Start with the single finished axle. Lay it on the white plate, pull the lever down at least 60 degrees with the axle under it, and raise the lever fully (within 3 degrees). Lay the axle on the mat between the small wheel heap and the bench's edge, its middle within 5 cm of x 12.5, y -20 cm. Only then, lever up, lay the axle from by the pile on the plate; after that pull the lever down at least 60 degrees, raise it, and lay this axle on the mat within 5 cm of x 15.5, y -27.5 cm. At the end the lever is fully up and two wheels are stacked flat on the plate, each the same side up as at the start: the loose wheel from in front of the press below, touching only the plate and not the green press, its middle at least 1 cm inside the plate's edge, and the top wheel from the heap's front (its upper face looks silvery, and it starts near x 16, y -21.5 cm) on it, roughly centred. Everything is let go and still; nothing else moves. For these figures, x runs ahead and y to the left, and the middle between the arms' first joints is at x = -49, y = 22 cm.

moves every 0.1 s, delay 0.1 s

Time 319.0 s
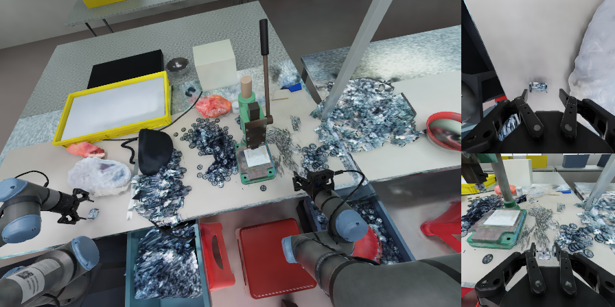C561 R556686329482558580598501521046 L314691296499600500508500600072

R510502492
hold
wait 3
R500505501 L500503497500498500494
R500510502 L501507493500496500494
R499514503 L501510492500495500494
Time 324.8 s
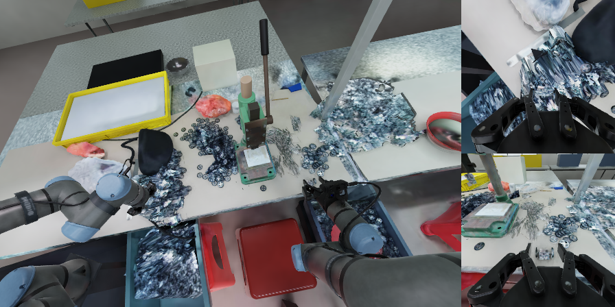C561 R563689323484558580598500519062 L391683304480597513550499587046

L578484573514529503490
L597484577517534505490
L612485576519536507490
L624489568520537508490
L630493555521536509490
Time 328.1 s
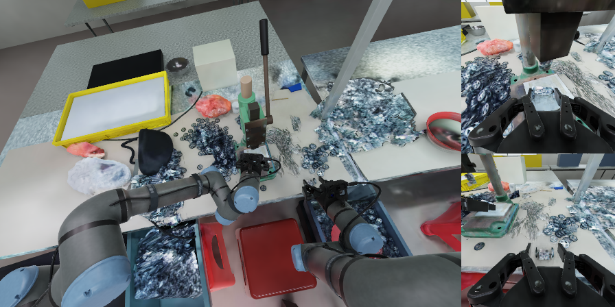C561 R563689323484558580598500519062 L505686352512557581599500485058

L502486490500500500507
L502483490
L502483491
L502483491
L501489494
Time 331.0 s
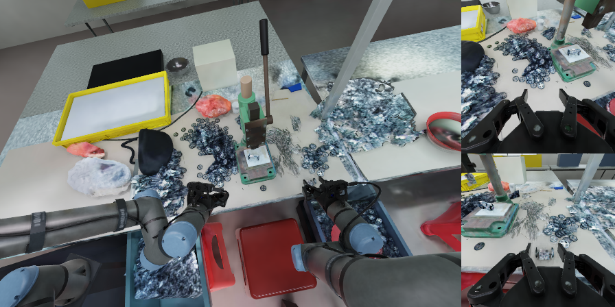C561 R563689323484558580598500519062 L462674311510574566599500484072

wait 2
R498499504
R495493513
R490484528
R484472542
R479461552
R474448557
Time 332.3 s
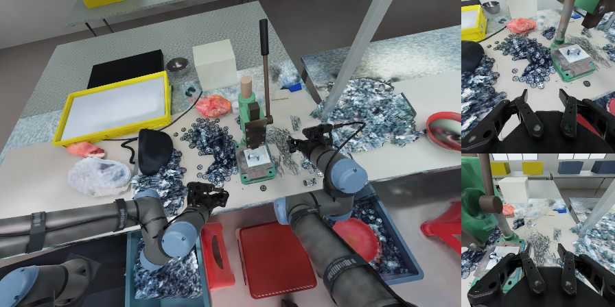C561 R546651359485558580598500519062 L462674311510574566599500484072

R470406523
R474413513
R479425506
R484442502
R490464500
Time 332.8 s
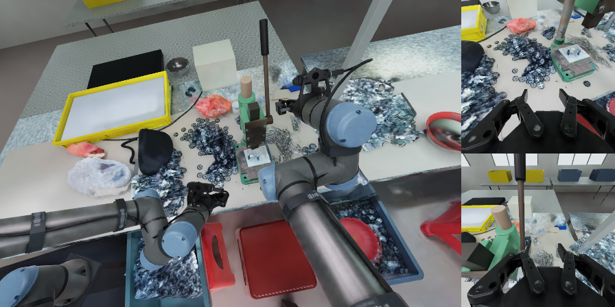C561 R534612367485558580598500518062 L462674311510574566599500484072

R495484500
R498496500
hold
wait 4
R498497504
R491488515
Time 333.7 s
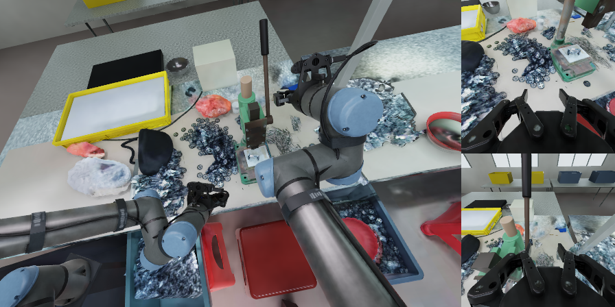C561 R532605368485558580598500518062 L462674311510574566599500484072

R483477530
R475467541500501500500
R472462545
R470461543
R473464538
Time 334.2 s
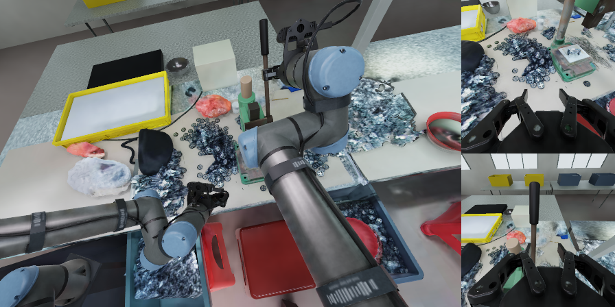C561 R523592382486558580599500517062 L462674311510574566599500484072

R477471529
R485482518
R493493508
R499500502
hold
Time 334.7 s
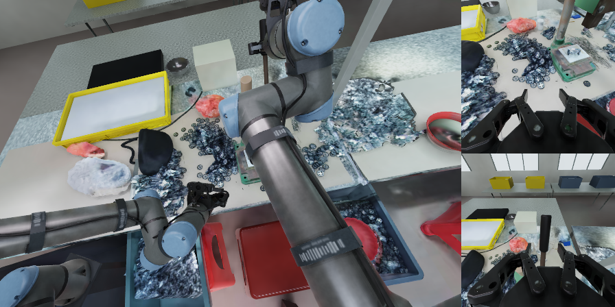C561 R515582392486558580599500517062 L462674311510574566599500484072

hold
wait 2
R499504505500501500488
R498507510500501500488
R498509514500501500488
R498506509
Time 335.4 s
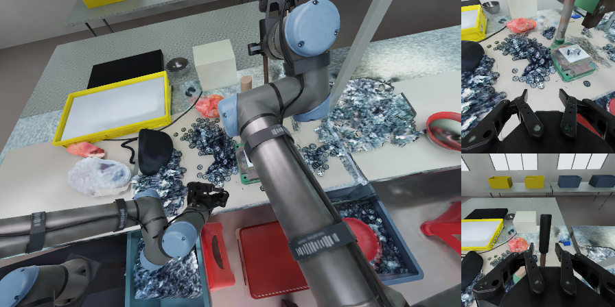C561 R515584394487558580599500516051 L462674311510574566599500484072

R499505508
R499505508
R499506509
R499505507
R500502504500500500460
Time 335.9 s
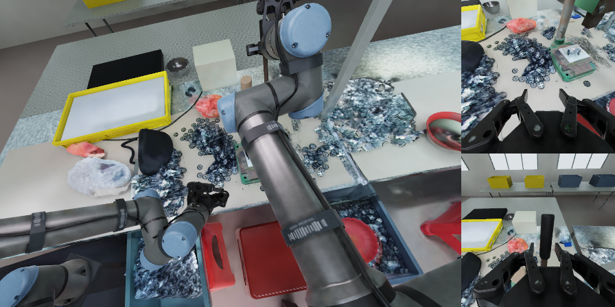C561 R514587398487558580599500516050 L462674311510574566599500484072

R500501502500500500460
R501500501500500500460
R500500501500500500465
R500497495503499500473
R501494490506499501473
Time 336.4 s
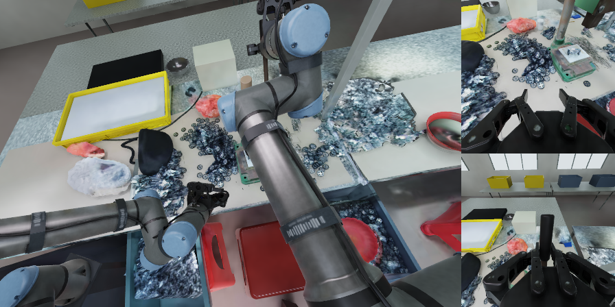C561 R514587399487558581599500516027 L462674311510574566599500484072

R502491485508500501473
R502492486507500501490
R502492486507500501490
R502492486507500501490
R503492485508500501490
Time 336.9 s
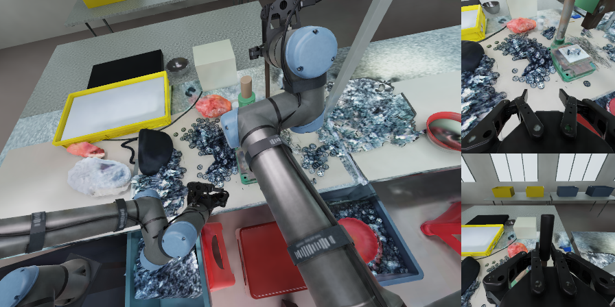C561 R515584394485548587599500516027 L462674311510574566599500484072

R502493486507500501490
R502493485507500501490
R502494485507500501490
R503493484508500501490
R502494485507500501490
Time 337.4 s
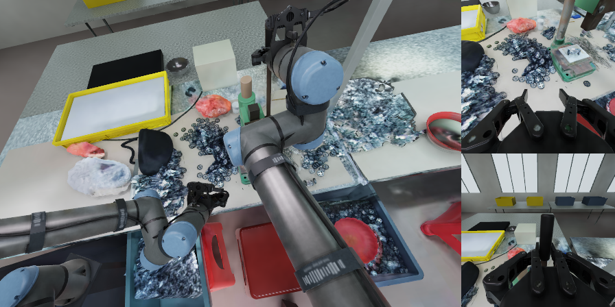C561 R517580387485537592599500516027 L462674311510574566599500484072

R502495485507500502490
R502495484507500502490
R502495483508500502490
R502496484507500501490
R502496484508500501490
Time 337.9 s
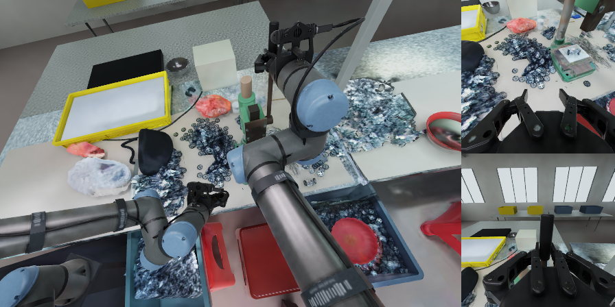C561 R518578380484525595599501516027 L462674311510574566599500484072

R502497484507500501490
R502497483508500501490
R502497485507500501490
R502498484507500501490
R502498484507500501490
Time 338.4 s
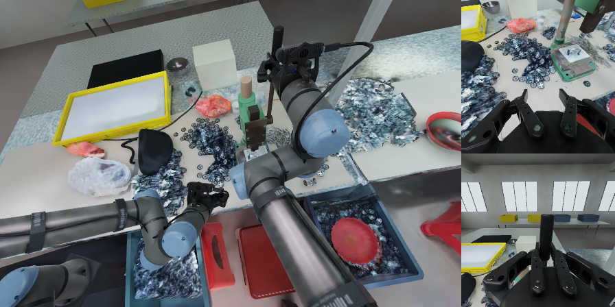C561 R519577373484513598599501516027 L462674311510574566599500484072

R502498483508500501490
R502499484508500501490
R502499484507500501490
R502500484507500501490
R502500484507500501490
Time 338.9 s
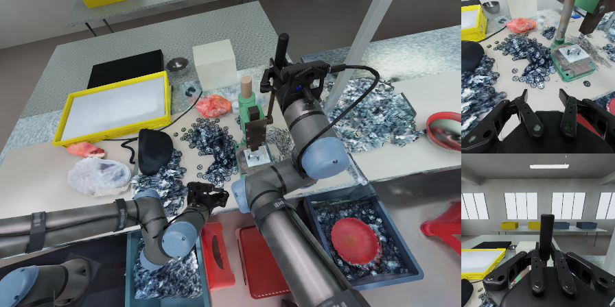C561 R520576366484501599599501516027 L462674311510574566599500484072

R502500484508500501490
R502501484507500501490
R502501484508500501490
R502502484508500501490
R502502484508500501490
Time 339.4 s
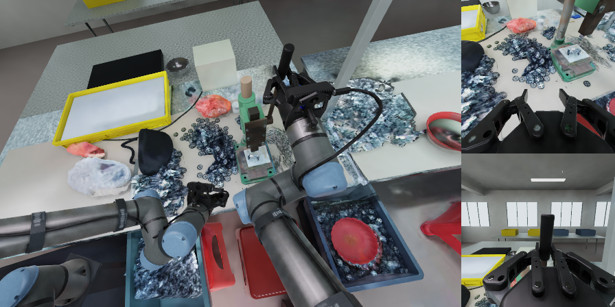C561 R522576359485489598599501516027 L462674311510574566599500484072

R502502484507500501490
R502503484507500501490
R502503484508500502490
R502503485508500502490
R501504485507500502490
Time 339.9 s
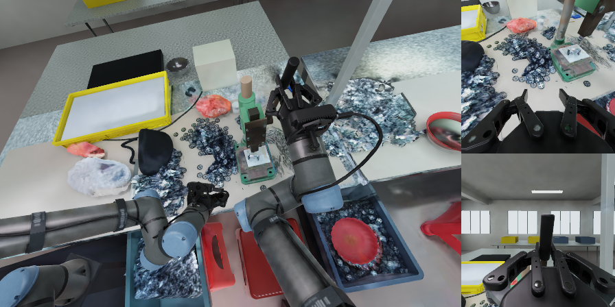C561 R523577352485477596599501516027 L462674311510574566599500484072

R501504485507500501490
R502505484508500501490
R501505485508500501490
R501505485507500501490
R501506485507500501490
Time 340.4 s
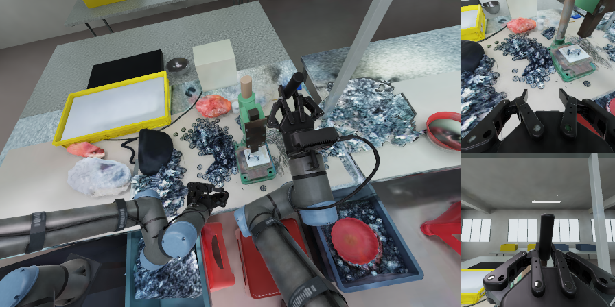C561 R524579345486465593599501515027 L462674311510574566599500484072

R501506485508500501490
R501506485508500501490
R501507486507500501490
R501507486507500501490
R500504491505499501490
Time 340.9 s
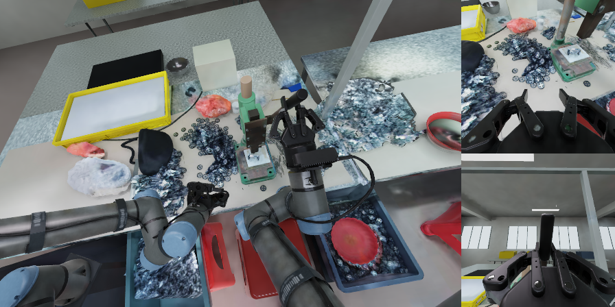C561 R525582338487455588599501515027 L462674311510574566599500484072

R499502496
R498498505497499499490
R497495510494500499490
R496493515492500498490
R496493514493500499490
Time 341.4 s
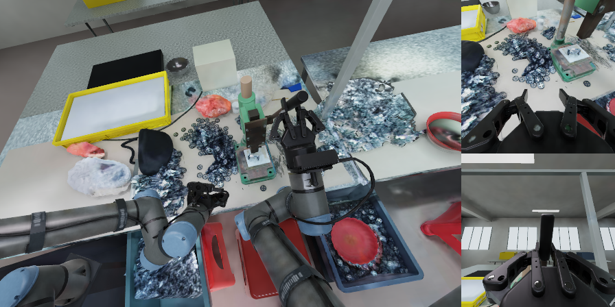C561 R525582339487456589599501515027 L462674311510574566599500484072

R496494515493499498490
R496494515492499499490
R496494516491499498490
R496495514492500499490
R496496514493500498490
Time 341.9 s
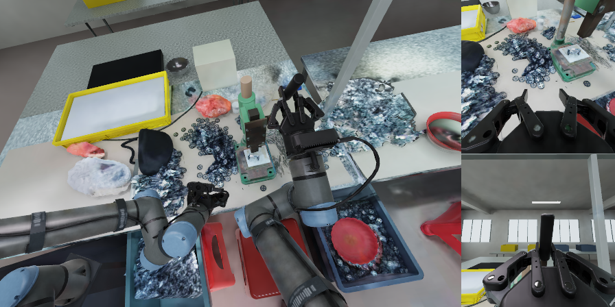C561 R524579346486467593599501516027 L462674311510574566599500484072

R496496515493500499490
R496496516492500498490
R496496515492499499490
R496497515492499499490
R496497516492499499490
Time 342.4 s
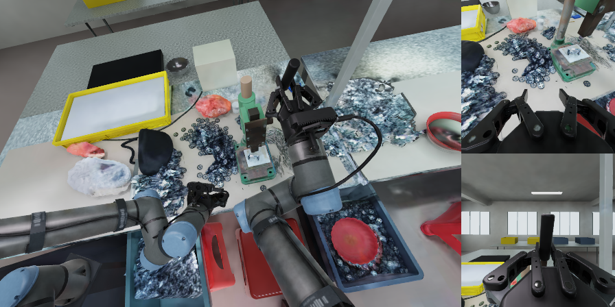C561 R523577352485478596599501515027 L462674311510574566599500484072

R496497516492500498490
R496498515493500498490
R496498515493500499490
R496499515493499499490
R496499516492499499490
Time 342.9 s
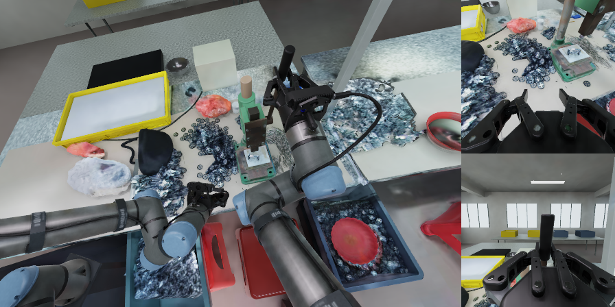C561 R522576359485490598599501515027 L462674311510574566599500484072

R496499514492499498490
R496500515492500499490
R496500515492500499490
R496500516492500499490
R496501515493500498490
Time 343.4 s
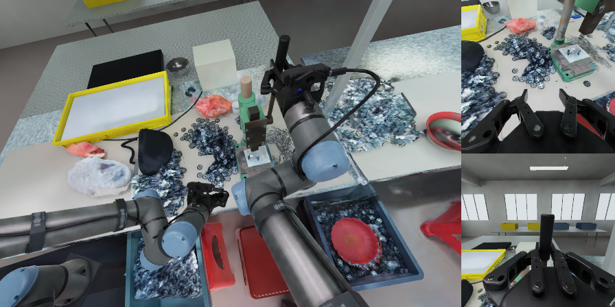C561 R520576366485502599599501515027 L462674311510574566599500484072

R496501515493499498490
R496502516493499499490
R496502516492499499490
R497502515493500499490
R497503515493500499490
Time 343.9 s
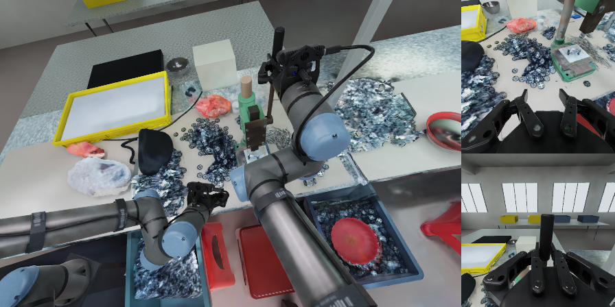C561 R519577373484514598599500516027 L462674311510574566599500484072

R497503515493500499490
R496504516492500499490
R496504515492500499490
R497504515493500499490
R497504515493499499490
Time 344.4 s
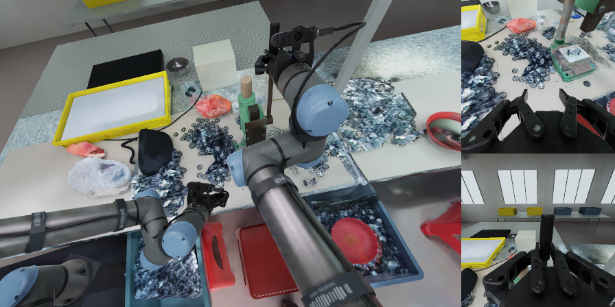C561 R518578380485526595599501516027 L462674311510574566599500484072

R497505515492499498490
R497505514492500499490
R497505514493500499490
R497506515493500499490
R496507515492499498490
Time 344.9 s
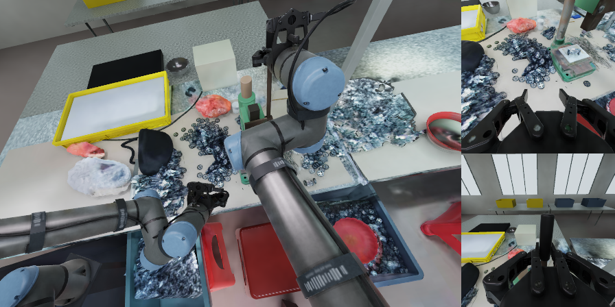C561 R517580387485537592599501516027 L462674311510574566599500484072

R497506514493500499490
R497507513493500499490
R497507514493500499490
R497508514492500498490
R497508513493500499490
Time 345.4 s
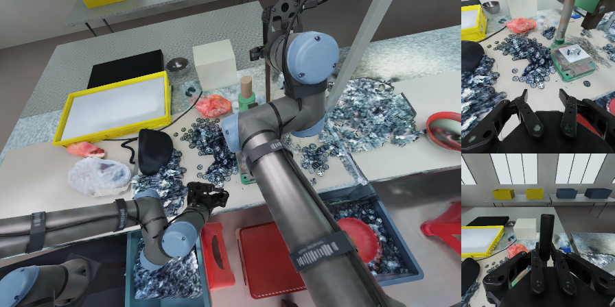C561 R516584393486548587599500516027 L462674311510574566599500484072

R498507511493500499490
R497507511494500499490
R498506509495500499490
R498505508496500500490
R499503504
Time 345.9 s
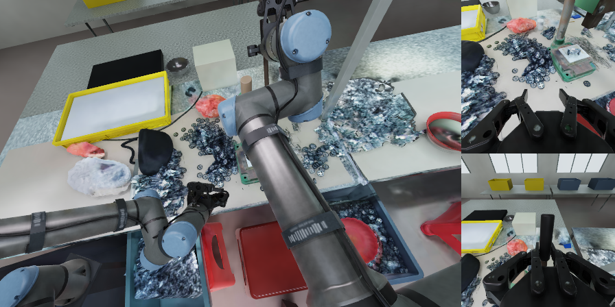C561 R515587398487556582599500516027 L462674311510574566599500484072

R499501502
R500500500500500500539
R500499499500500500539
R501496495500500500539
R501492490500500500533
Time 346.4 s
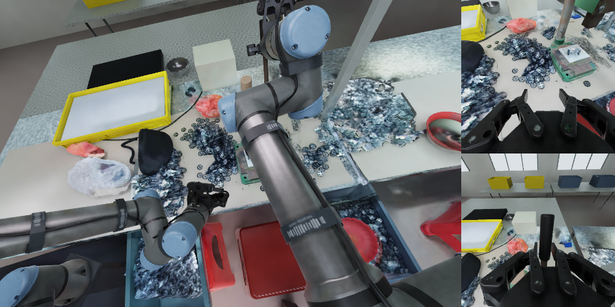C561 R514587399487558581599501516040 L462674311510574566599500484072

R502488487500500500520
R502487487501500500508
R502487487
R502488487
R501491492
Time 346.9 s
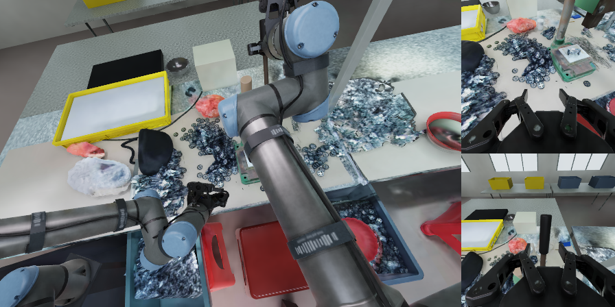C561 R515583394486557581599500516066 L462674311510574566599500484072

R501496497
R500498500
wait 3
R498500497
R492502491
R484505482
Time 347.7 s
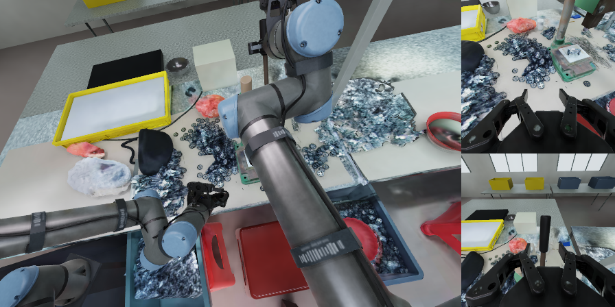C561 R515582392487557581599500516066 L462674311510574566599500484072

R476506472502501500500
R471509462503502500500
R468513452504502500500
R469516444504502500500
R471519437505502501500
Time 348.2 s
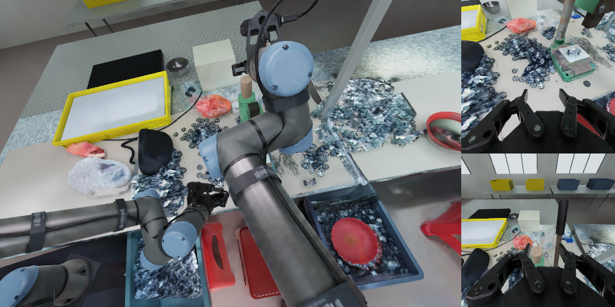C561 R503587377488555583599500514066 L462674311510574566599500484072

R476521431505502501500
R482524426506502502500
R489526424506502502500
R496527424506502503500
R504527427505502503500
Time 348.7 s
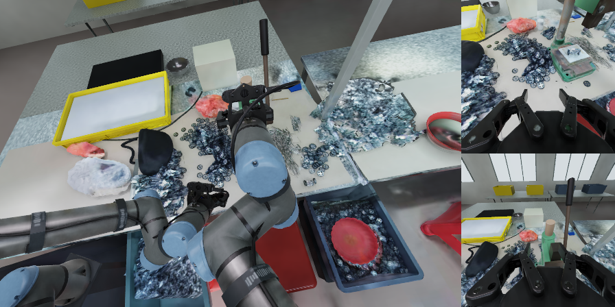C561 R494598345490547588599500511066 L462674311510574566599500484072

R510526432505502503500
R514525439505502503500
R515522448505501503500
R515519458504501502500
R513514469503501502500
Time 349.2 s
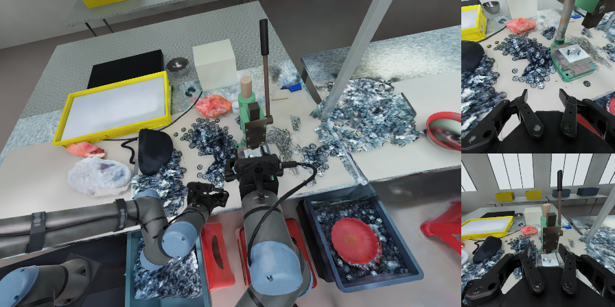C561 R499609316491540591600504509066 L462674311510574566599500484072

R509509481
R504503492
R501501498
hold
hold
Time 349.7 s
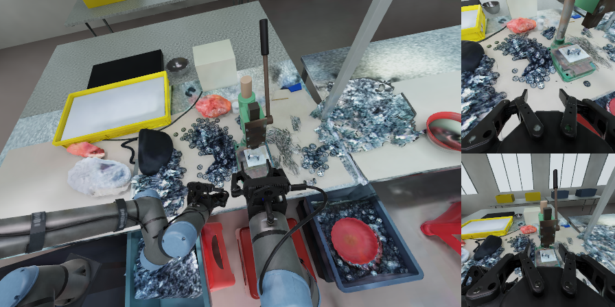C561 R502612310491538592600505508066 L462674311510574566599500484072

hold
R499503503
R495512513498501500500
R491528526496503499500
R489544540494506498500
R490560549493508498500
R494574555492509498500
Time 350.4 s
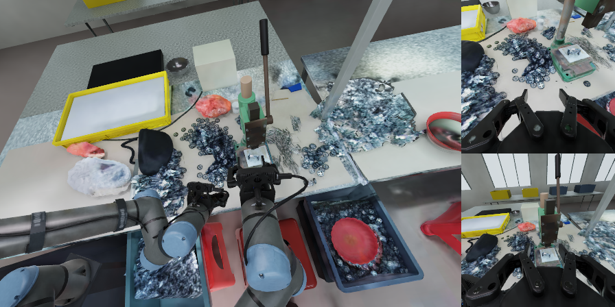C561 R499623320496543590600504503066 L462674311510574566599500484072

R499586555491509498500
R505593552491509498500
R510593546491508499500
R514586537493508500500
R514570527494506500500
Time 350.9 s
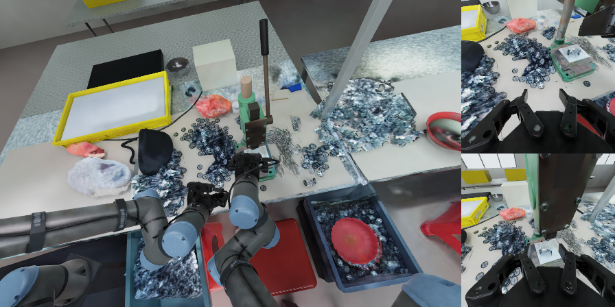C561 R500662343509554583599501489066 L462674311510574566599500484072

R510545516497504500500
R505520508
R502505502
hold
hold
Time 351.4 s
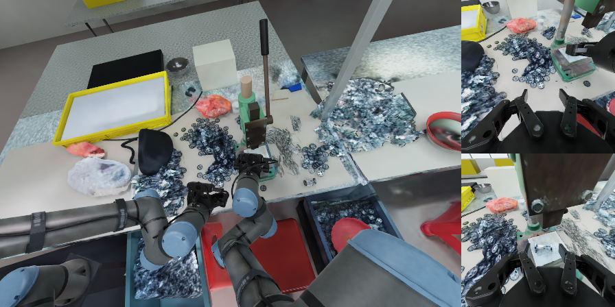C561 R503677348512557581599501484066 L462674311510574566599500484072

hold
R502506503500504500500
R502511506499507500500
R502515509499509499500
R500513508500507499500
R500513508500507500500
R500512507500508500500
